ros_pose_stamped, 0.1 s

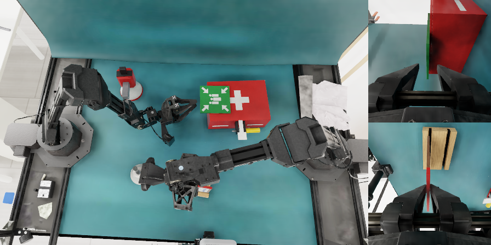R -156 -13 165, -2 -25 -97, 99 -10 0, 5. L 147 -4 89, 37 -93 0, 0 0 -100, 28. Camera -254 9 988, 34 2 -94, 5 -100 0
right_pose: {position: {x: -0.1556, y: -0.0131, z: 0.1649}, orientation: {x: 0.737, y: 0.665, z: -0.091, w: 0.084}}
right_gripper: {position: 0.0046}
left_pose: {position: {x: 0.1465, y: -0.0037, z: 0.0892}, orientation: {x: -0.135, y: 0.693, z: -0.695, w: 0.133}}
left_gripper: {position: 0.0277}

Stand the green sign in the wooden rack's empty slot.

right_pose: {position: {x: -0.1537, y: -0.0133, z: 0.1626}, orientation: {x: 0.740, y: 0.661, z: -0.092, w: 0.084}}
right_gripper: {position: 0.0000}
left_pose: {position: {x: 0.1513, y: -0.0040, z: 0.0911}, orientation: {x: -0.135, y: 0.691, z: -0.696, w: 0.139}}
left_gripper: {position: 0.0282}
